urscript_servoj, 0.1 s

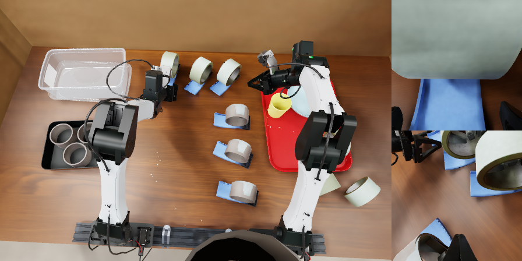R joints -5 134 117 -58 -50 -39, 508 -156 151, 21 76 -62, 70 -56 -44, 0. L joints -7 134 78 17 0 2, 572 166 21, 77 -11 -62, -15 -99 -1, 78. Camera 0 13 908, 39 2 -92, 5 -100 0
servoj([-0.0840, 2.3309, 2.0372, -1.0203, -0.8707, -0.6751]) # right
rq_move(255) # right
servoj([-0.1245, 2.3332, 1.3547, 0.3031, -0.0060, 0.0323]) # left
rq_move(41) # left

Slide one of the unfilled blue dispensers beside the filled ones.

servoj([-0.1213, 2.2267, 1.2575, 0.2857, -0.0005, 0.0342]) # left
